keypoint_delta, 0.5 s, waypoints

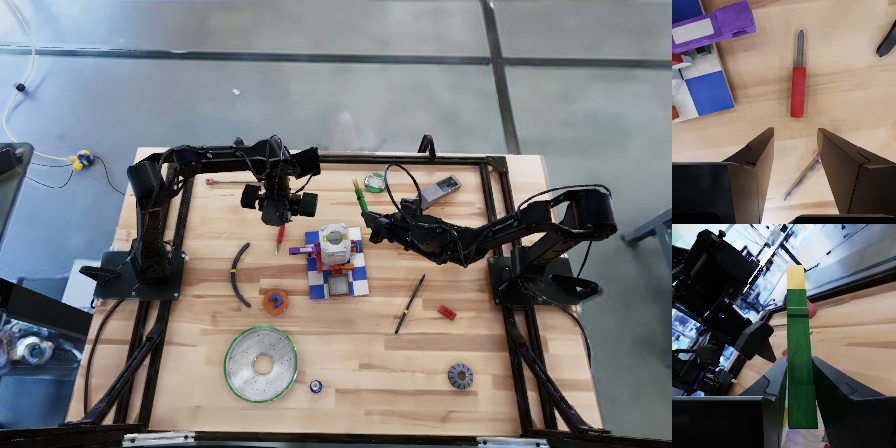R 83 871 430, -78 25 58, 55 71 44, 16. L -134 955 468, -2 99 -12, -99 0 15, 30. Camera 1024, 1 91 42, 100 -1 0

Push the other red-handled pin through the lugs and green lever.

R500500500509511507491489493 L493547493495501500504501495
